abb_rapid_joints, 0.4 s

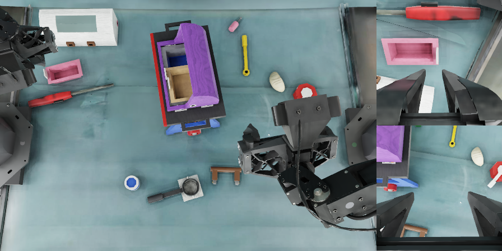R joints 26 -3 22 -42 87 113, 0 -148 209, 70 13 -71, 18 -98 0, 65. L joints 56 -22 53 -1 57 130, 171 350 93, 1 -1 -100, -28 96 -2, 19. Camera -155 2 783, 26 0 -97, 1 -100 0
T_ROB_R: MoveAbsJ [25.5,-2.5,21.9,-42.2,86.8,112.7], vmax, fine, tool0;
T_ROB_R: g_MoveTo 64.5;
T_ROB_L: MoveAbsJ [55.6,-22.1,52.8,-1.4,57.0,130.1], vmax, fine, tool0;
T_ROB_L: g_MoveTo 19.3;

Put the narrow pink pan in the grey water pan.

T_ROB_R: g_MoveTo 65.0;
T_ROB_L: MoveAbsJ [55.7,-15.7,55.5,-1.3,50.6,130.2], vmax, fine, tool0;
T_ROB_L: g_MoveTo 21.3;
